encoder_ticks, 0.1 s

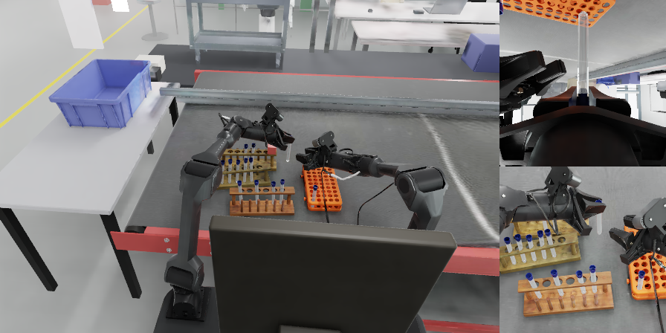R joints 15 92 -57 -67 -29 55, 425 -82 200, 69 66 -31, -69 72 1, 31. L joints -19 116 -106 -62 50 76, 460 -29 245, 33 -85 -42, 93 36 0, 14. Camera -548 135 927, 78 -2 -63, -2 -100 0
2219,3098,1400,1281,1722,2671,31,1834,3371,841,1345,2618,2913,14

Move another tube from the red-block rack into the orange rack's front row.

2232,3109,1385,1287,1733,2672,32,1833,3371,841,1345,2618,2914,9
